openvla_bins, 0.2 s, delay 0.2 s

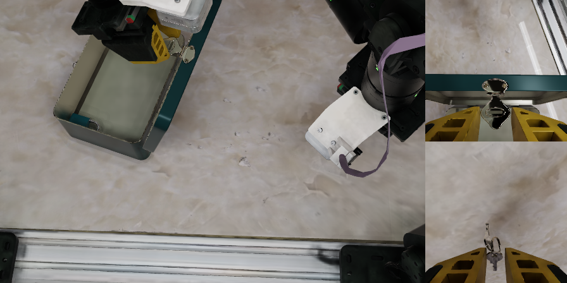R 202 -37 667, 16 23 96, -67 -68 28, 12. L -52 -108 587, 48 48 73, -34 87 -34, 22. Camera 709, 0 -37 -93

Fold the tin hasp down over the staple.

128 128 128 128 128 128 0 110 123 135 127 130 128 56
